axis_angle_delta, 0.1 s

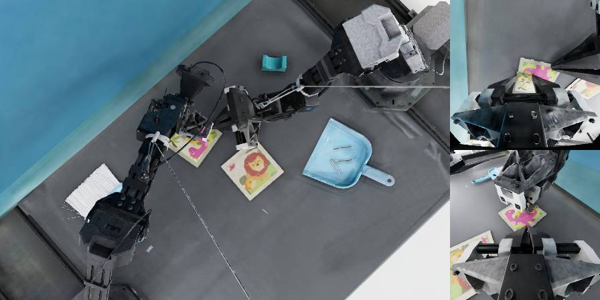R 189 -42 16, 43 73 -52, 86 -50 0, 0. L 239 17 16, -1 0 -100, -90 -43 1, 37. Camera -37 123 1396, 12 -10 -99, -67 -74 0

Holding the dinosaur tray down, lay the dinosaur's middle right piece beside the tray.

right position: -0.1 -0.1 -0.2; rotation: -0.85 0.53 0.00 1.0
left position: -0.2 -0.3 0.7; rotation: -0.89 -0.21 -0.40 1.0; gripper: 2.6
